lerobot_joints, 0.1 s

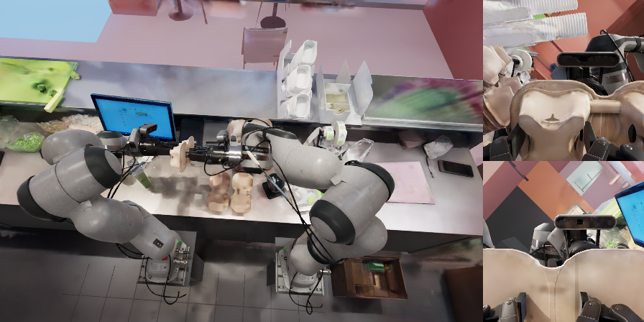R joints 48 -8 -4 -147 126 118 -103, 303 210 387, 2 100 0, 70 -1 -71, 53. L joints -32 -8 64 -149 -60 78 101, 342 218 348, 1 -100 0, -71 -1 71, 66. Camera -180 -33 1250, 47 2 -88, 6 -100 2
{"right_j1.pos": 47.9, "right_j2.pos": -8.3, "right_j3.pos": -4.4, "right_j4.pos": -147.4, "right_j5.pos": 126.0, "right_j6.pos": 117.8, "right_j7.pos": -103.4, "right_grip.pos": 60, "left_j1.pos": -32.2, "left_j2.pos": -7.8, "left_j3.pos": 64.3, "left_j4.pos": -149.4, "left_j5.pos": -60.0, "left_j6.pos": 78.2, "left_j7.pos": 101.4, "left_grip.pos": 74}

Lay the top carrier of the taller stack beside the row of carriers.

{"right_j1.pos": 48.0, "right_j2.pos": -8.2, "right_j3.pos": -4.4, "right_j4.pos": -147.1, "right_j5.pos": 125.8, "right_j6.pos": 117.9, "right_j7.pos": -103.3, "right_grip.pos": 59, "left_j1.pos": -32.2, "left_j2.pos": -7.5, "left_j3.pos": 64.4, "left_j4.pos": -149.2, "left_j5.pos": -59.9, "left_j6.pos": 77.9, "left_j7.pos": 101.5, "left_grip.pos": 92}
